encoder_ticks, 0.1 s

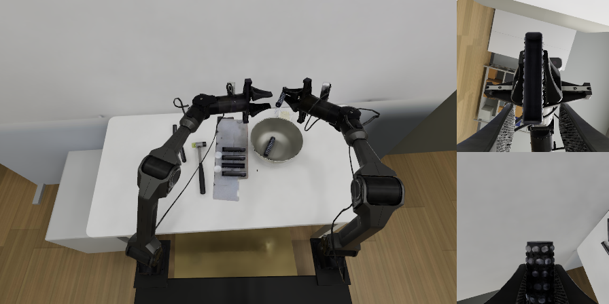R joints -3 97 -74 90 49 -3, 471 -171 329, 70 68 -23, -28 -4 -96, 20. L joints -24 124 -110 -92 57 -7, 436 -102 342, 16 -99 -6, 24 -2 97, 39. Camera -131 38 1007, 49 -1 -87, -3 -100 -1
2019,3157,1205,3067,2603,2018,20,1771,3457,792,1000,2693,1967,39

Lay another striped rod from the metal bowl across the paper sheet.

2018,3152,1209,3075,2613,2011,14,1771,3457,791,1002,2693,1967,40
